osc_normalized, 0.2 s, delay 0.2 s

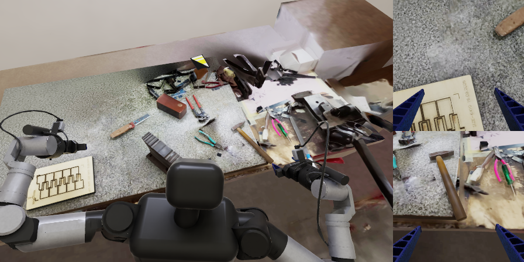R 337 -429 126, 76 29 -59, 35 -94 0, 103. L 347 536 138, 51 2 -86, 13 -99 5, 103. Camera -172 -22 1075, 57 0 -82, 4 -100 2

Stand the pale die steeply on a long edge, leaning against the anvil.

[0.000, 0.000, 0.000, 0.000, 0.000, 0.000, -1.00, 0.012, 0.148, -0.102, 0.000, 0.080, 0.070, -1.00]
